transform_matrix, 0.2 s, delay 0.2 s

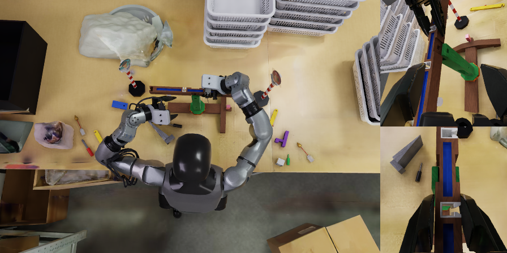R 332 -9 254, -3 66 -75, 100 3 -1, 24. L 247 96 301, 43 -77 -47, -83 -13 -55, 60. Camera -48 9 1340, 21 2 -98, 10 -100 0
right matrix: -0.019 0.999 -0.029 0.332 0.749 0.033 0.662 -0.009 0.663 -0.009 -0.749 0.254; gripper: 0.024
left matrix: -0.360 -0.827 0.432 0.247 -0.623 -0.131 -0.771 0.096 0.695 -0.547 -0.468 0.301; gripper: 0.060

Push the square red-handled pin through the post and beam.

right matrix: -0.022 0.999 -0.027 0.332 0.748 0.035 0.663 -0.009 0.663 -0.006 -0.748 0.252; gripper: 0.000
left matrix: -0.362 -0.826 0.431 0.247 -0.623 -0.130 -0.771 0.096 0.693 -0.548 -0.468 0.301; gripper: 0.061
